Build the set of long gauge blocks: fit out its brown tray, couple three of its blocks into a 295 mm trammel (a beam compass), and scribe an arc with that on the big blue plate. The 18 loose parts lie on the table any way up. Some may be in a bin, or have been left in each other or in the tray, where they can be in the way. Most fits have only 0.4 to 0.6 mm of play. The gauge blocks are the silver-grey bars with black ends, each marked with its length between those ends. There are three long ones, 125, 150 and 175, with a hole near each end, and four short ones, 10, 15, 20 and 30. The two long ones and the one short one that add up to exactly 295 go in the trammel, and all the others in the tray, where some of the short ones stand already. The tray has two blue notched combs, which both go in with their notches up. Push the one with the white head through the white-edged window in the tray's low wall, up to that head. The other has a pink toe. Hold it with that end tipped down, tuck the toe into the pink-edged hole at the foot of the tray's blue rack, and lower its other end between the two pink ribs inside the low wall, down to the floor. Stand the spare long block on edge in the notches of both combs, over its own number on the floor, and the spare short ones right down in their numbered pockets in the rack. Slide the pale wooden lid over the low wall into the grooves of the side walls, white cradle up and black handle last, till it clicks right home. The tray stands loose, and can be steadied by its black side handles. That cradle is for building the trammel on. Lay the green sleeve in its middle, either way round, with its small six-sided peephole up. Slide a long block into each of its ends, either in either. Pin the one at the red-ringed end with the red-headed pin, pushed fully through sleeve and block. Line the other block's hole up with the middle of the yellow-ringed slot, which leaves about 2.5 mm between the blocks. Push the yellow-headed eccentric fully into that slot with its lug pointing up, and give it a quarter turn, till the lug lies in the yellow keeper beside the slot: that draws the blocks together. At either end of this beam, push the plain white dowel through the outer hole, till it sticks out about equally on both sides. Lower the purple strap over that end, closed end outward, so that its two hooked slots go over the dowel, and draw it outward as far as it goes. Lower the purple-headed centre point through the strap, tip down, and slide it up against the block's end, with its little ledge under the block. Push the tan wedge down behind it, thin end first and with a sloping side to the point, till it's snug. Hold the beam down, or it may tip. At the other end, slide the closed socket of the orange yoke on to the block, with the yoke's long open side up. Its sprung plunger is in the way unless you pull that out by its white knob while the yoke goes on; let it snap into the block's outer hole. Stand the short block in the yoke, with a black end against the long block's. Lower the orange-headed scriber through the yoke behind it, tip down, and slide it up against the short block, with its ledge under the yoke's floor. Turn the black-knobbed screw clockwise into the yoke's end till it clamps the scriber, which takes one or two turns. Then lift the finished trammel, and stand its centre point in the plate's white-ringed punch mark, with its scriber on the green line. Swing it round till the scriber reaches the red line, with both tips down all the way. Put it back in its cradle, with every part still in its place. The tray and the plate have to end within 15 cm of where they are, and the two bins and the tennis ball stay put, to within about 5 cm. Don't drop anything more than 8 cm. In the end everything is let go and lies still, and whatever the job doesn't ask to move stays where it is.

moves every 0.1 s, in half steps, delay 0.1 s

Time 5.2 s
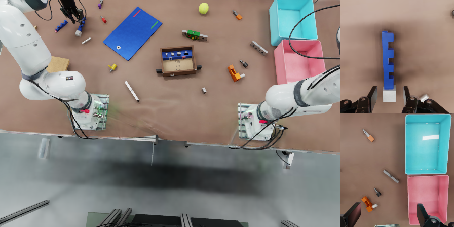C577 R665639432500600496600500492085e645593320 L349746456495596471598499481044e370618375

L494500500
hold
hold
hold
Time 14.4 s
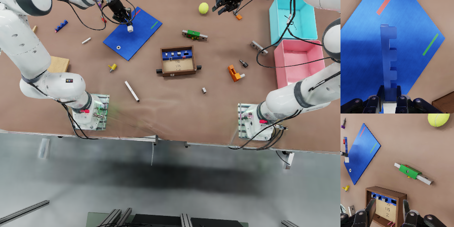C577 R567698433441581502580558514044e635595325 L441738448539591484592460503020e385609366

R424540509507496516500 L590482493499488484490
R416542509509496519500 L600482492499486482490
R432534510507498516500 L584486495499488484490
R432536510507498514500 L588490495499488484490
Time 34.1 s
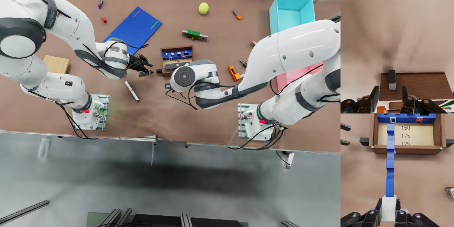C577 R516723334497596527599500512020e618595309 L479742371570571509489499599038e397595331

R485600485 L502504498
R485582487 L498502498
R485584489494502502490
R485580491
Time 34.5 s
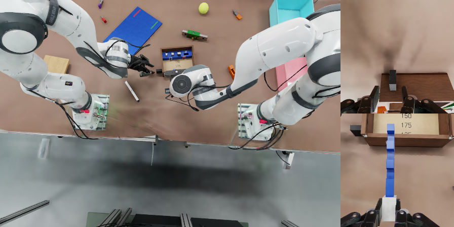C577 R516735332498596527599499512020e610599316 L480743371570571507489500599038e398595334

R485578491
R485570489
R485562487
R485550487
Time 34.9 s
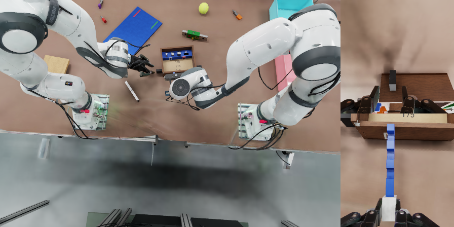C577 R516746333498596526599498512020e604603321 L480743371570571507489500599038e398596334

R485542487
R487534489
R487528489
R489526489
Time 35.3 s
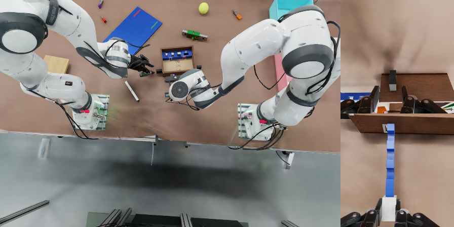C577 R516752333499597526599498512020e600606323 L480743371570571507489500599038e398596334

R489524489
R489524489
R489522487
R489518487
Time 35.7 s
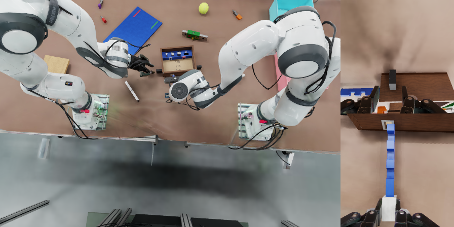C577 R516755333499596526599498512020e598608324 L480743371570571508489500599038e398595334

R489512487
R489508489
R489504489
R489504489
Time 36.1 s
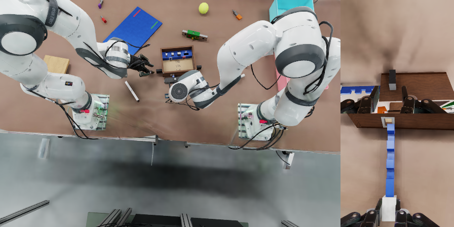C577 R516756333498597526599498512020e597609325 L479743371570571508489499599038e398595333

R493504490
R496504492
R498502496
hold
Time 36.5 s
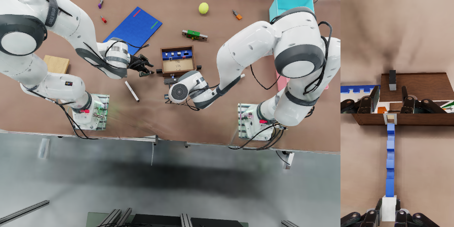C577 R515757331497597525599500511020e596609325 L479743371570571508489499599038e398595333

hold
hold
hold
hold
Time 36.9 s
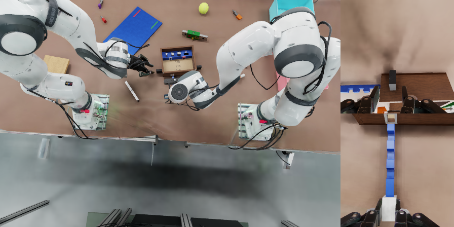C577 R514757331497597525599500511020e596609325 L479743371570571508489500599038e398595333

L516514503
L526526506
L531530508
L535540510
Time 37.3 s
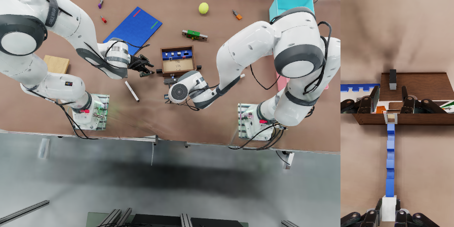C577 R514757331497597525599500511020e596609325 L480743371571570509488500599038e398595333

L533546512
L529548514
L525548513
L523544511
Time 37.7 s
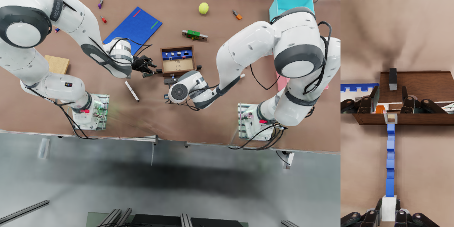C577 R514757331497597525599500511020e596609325 L484745371572569509488500599038e399597340

L521542511
L519540509
L519540509
L512536507
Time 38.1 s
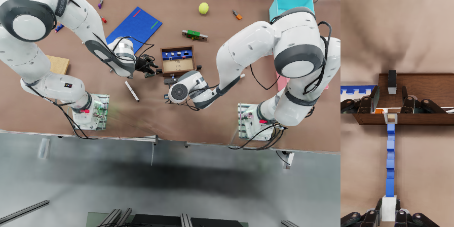C577 R514757331497597525599500511020e596609325 L487747372572569509487500599038e400600345

L508534508
L504530508
L502528508
L500528508
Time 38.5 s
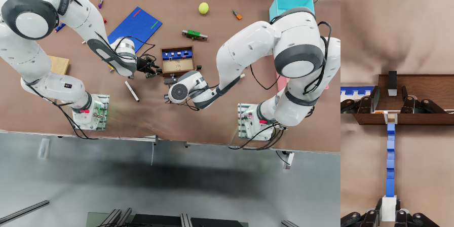C577 R514757331497597525599500511020e596609325 L488748372572569509488501599038e401601347

L500526508
L502526506
L502522500
L502518496
